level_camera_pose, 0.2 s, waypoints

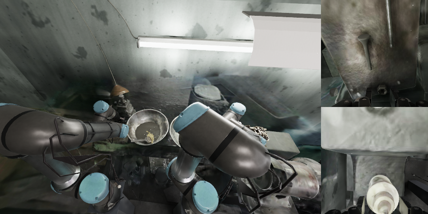R 439 818 483, 1 100 0, -7 0 -100, 54. L -299 830 630, 10 91 39, -97 0 24, 30. Camera 847, 2 73 69, 100 -2 0
R610705371501600500493500400054 L425707408510591539403500524030

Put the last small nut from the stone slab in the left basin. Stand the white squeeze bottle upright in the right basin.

R610705371500600500493500400015 L425707408510592539403500524000
